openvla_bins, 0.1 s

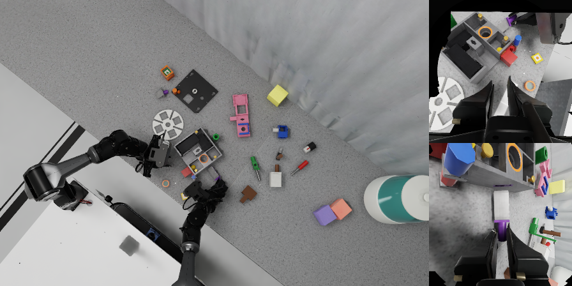R 21 149 1475, 35 -52 78, 58 -53 -62, 14. L -172 63 1434, 54 26 80, -23 96 -16, 22. Camera 1503, 1 -16 -99

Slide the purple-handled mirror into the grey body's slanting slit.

128 128 128 128 128 128 0 128 128 128 128 128 128 57
